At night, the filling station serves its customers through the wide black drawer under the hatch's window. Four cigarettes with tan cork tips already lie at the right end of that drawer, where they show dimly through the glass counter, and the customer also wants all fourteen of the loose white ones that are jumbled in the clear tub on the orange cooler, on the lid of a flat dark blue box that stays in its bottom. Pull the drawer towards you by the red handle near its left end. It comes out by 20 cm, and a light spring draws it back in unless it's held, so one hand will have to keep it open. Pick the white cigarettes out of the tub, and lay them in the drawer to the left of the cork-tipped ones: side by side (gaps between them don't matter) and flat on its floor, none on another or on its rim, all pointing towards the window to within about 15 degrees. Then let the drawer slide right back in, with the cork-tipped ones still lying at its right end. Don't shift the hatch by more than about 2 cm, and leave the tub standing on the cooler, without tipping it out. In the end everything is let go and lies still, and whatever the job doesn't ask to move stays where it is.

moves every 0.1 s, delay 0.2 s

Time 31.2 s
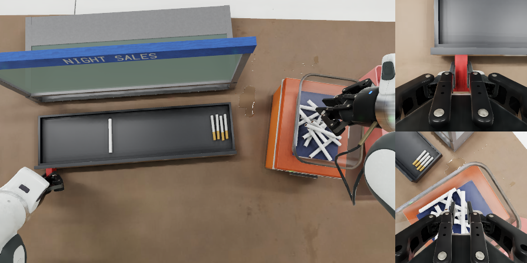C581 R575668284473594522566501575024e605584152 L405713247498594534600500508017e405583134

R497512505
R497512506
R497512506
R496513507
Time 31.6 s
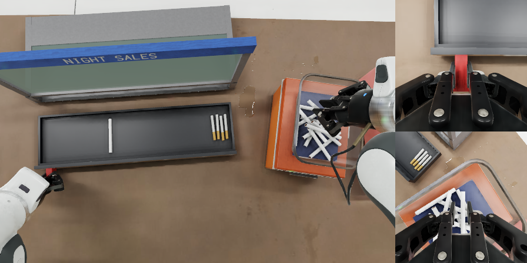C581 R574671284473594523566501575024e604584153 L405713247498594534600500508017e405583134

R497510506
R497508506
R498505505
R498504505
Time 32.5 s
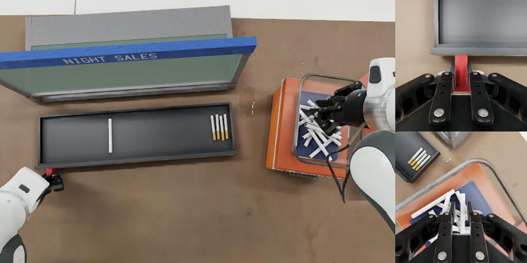C581 R574675285473594522565500576024e604585155 L405713247498594534600500508017e405583134

R498499503500500500476
R499498502500500500477
R500498501500500500492
R501499500499500500493
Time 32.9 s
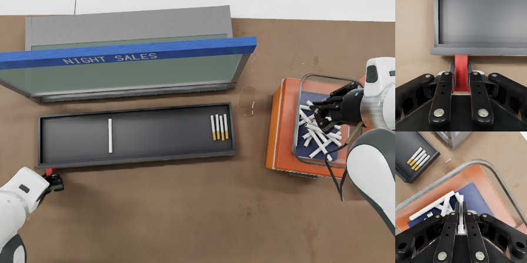C581 R573675286473594523565500576007e604585156 L405713247498594534600500508017e405583134

R501500500499500500493
R501500499499500500493
hold
R502500498
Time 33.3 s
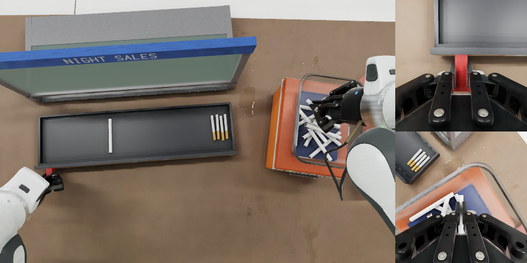C581 R573675286473594523565500576007e604585156 L405713247498594534600500508017e405583134

R501500499
hold
hold
hold
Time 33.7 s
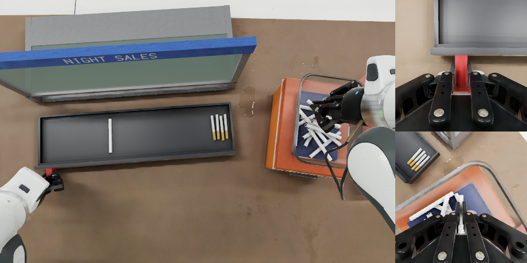C581 R573675286473594522565501576007e604585156 L405713247498594534600500508017e405583134

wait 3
R502488499
R503476498
R499455497500503501493
R495439496499505501493
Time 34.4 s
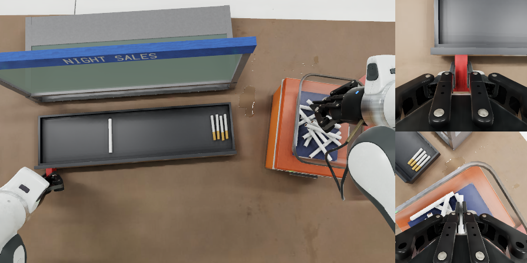C581 R573673286473594522565501576007e604585156 L405713247498594534600500508017e405583134

R481449494498510502493
R469465492498513502493
R464485492497514501493
R460498492497512500493
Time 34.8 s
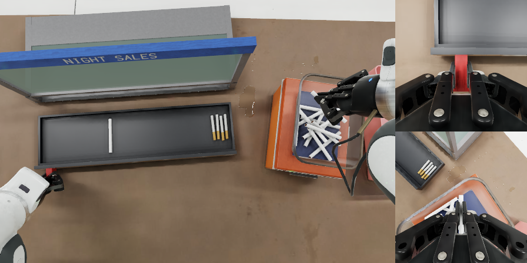C581 R566658287470593522570506571007e603585155 L405713247498594534600500508017e405583134

R459502494498511499493
R458503498499510498493
R470503502500508497493
R469504504500507497493
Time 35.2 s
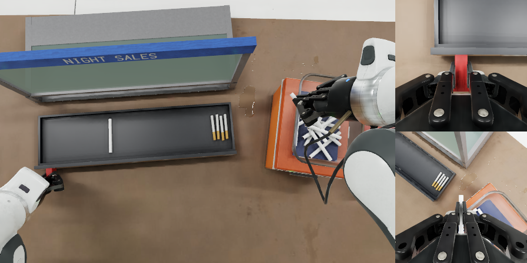C581 R554658284469593521576511564007e602585155 L405713247498594534600500508017e405583134

R467504506501507497493
R461504506501507497493
R468503506502506497493
R466503506502506497493
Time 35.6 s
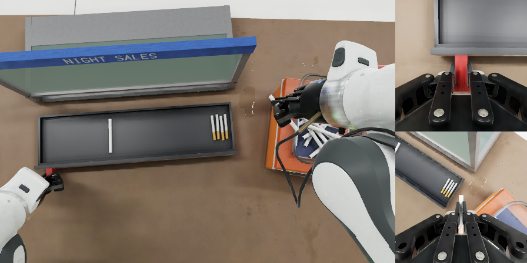C581 R543659284469593520579514560007e599586157 L405713247498594534600500508017e405583134

R464503507502506497493
R459503506501506497493
R467503506502505497493
R465503507502505497493
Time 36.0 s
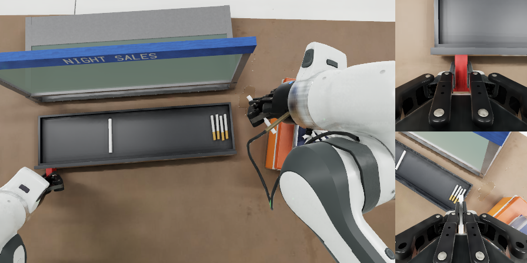C581 R531660283469593520581515556007e596587160 L405713247498594534600500508017e405583134

R464503508502506498493
R458502508502506498493
R466502507503505498493
R463503507502506498493
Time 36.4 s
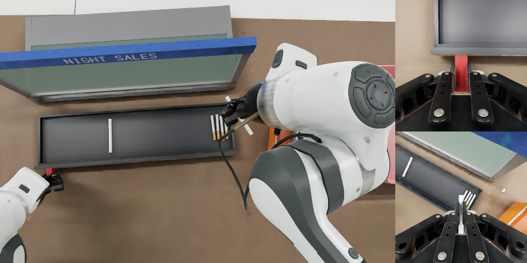C581 R519661283469593520583516553007e593589163 L405713247498594534600500508017e405583134

R462503508502507498493
R457503508502508498493
R464503507502507498493
R463505507502507498493
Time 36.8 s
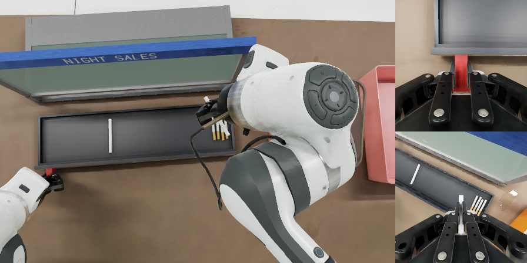C581 R508662283469593520585518549007e589592167 L405713247498594534600500508017e405583134

R461506507502507498493
R457507507502508498493
R464506507503507498493
R463509507502507498493
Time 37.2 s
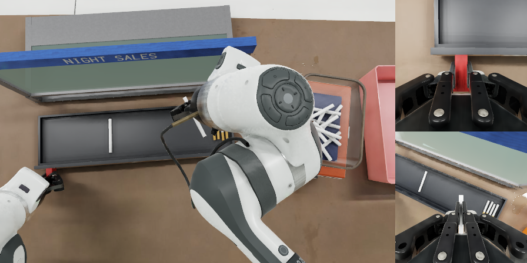C581 R496664283469593520588520543007e584595171 L405713247498594534600500508017e405583134

R462511507502508499493
R458513507502509499493
R465510507503507498493
R464513507503507498493
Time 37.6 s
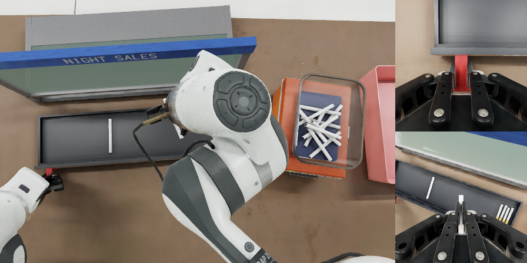C581 R483668283469593520590522536007e578601176 L405713247498594534600500508017e405583134

R463516507503508499493
R460519507502509499493
R467516507503508499493
R467519508503508499493
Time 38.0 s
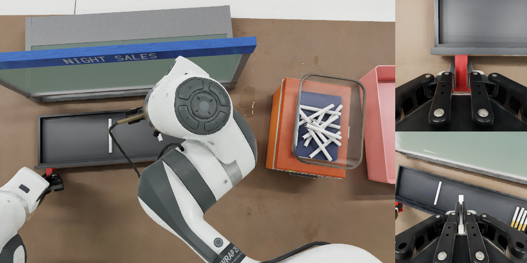C581 R473674283469593519592524530007e572607179 L405713247498594534600500508017e405583134

R468523508503509499493
R465526509504510499493
R471521509505508499493
R472525508505508499493
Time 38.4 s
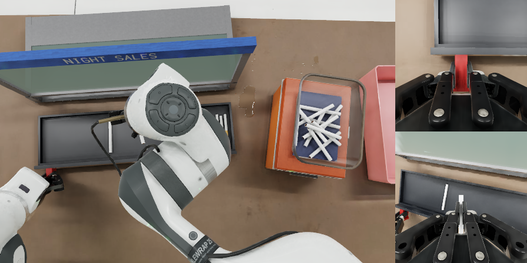C581 R465680283469593519594526523007e567612182 L405713247498594534600500508017e405583134

R473528508504509499493
R473533507504510499493
R477525508505508499493
R478529507505508499493
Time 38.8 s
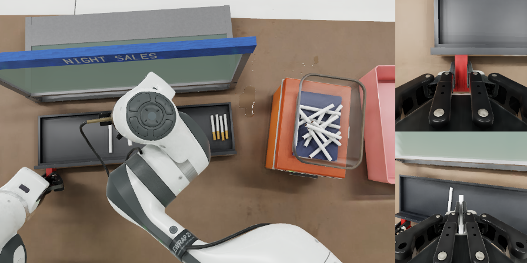C581 R458690282469593519595528516007e562619184 L405713247498594534600500508017e405583134

R480531507505508499493
R482531506505508499493
R483530505506506499493
R485526505506504499493
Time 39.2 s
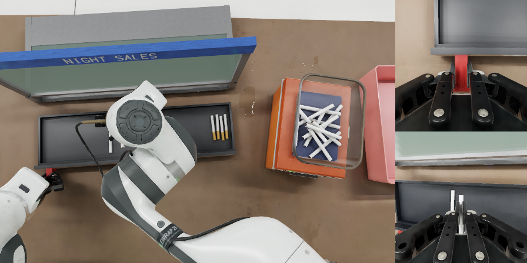C581 R453702283469593519595530508007e557627186 L405713247498594534600500508017e405583134

R487520504506502498493
R490511504506501498493
R491507503507501498493
R492505502507501498493
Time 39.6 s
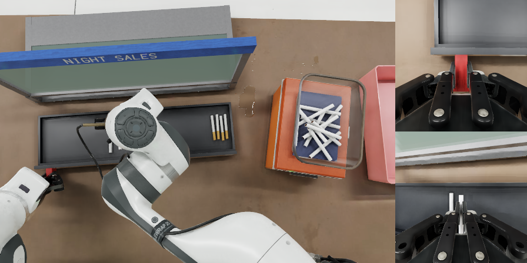C581 R451710282469593519595530506007e555631187 L405713247498594534600500508017e405583134

R492505501507501498493
R494503501506501497493
R495504501506501497493
R495504501506501497493
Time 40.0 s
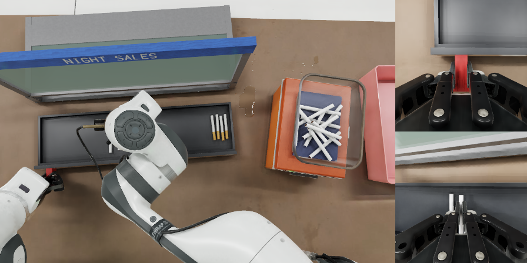C581 R449712282469593520595530507007e554633187 L405713247498594534600500508017e405583134

R494505501507501497493
R493505500507501498493
R494503501507501498493
R496501501506501497493
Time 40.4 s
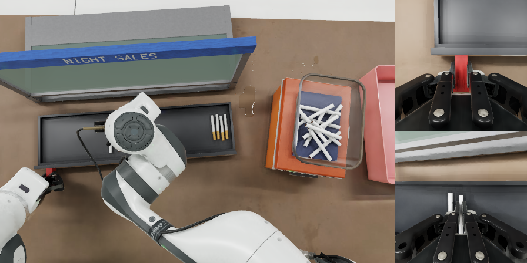C581 R449714281469593520595530507007e554634187 L405713247498594534600500508017e405583134

R497499502506501497493
R498497502506502497493
R498496502506501497493
R497496502506501497493
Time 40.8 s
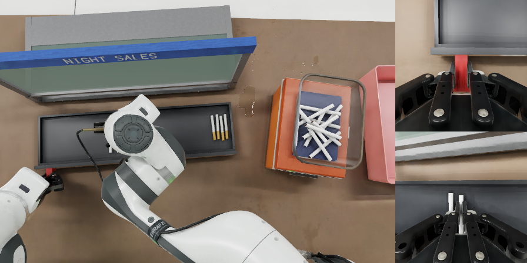C581 R448715281469593520595530507007e553634187 L405713247498594534600500508017e405583134

R497497501505501498493
R498497500504501499493
R500498501
R502499501
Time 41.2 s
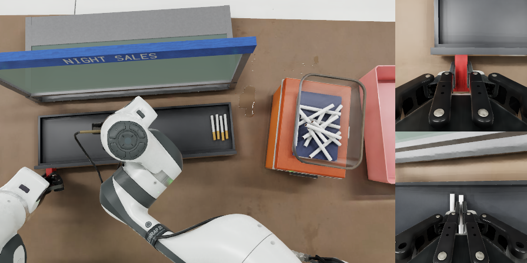C581 R447715281471592525596528507007e552634186 L405713247498594534600500508017e405583134

R504501500
R503501500
R502501499
R502500498
